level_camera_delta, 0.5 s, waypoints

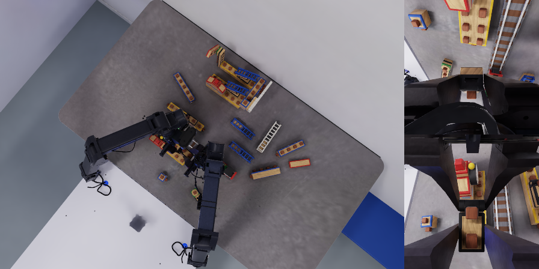R -73 1377 98, -61 75 28, 59 18 79, 31. L -102 1368 122, 30 85 -43, 59 19 79, 31. Camera 1526, -1 99 13, 100 1 0

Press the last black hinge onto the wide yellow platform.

R500501500500500500469 L501499500500500499515
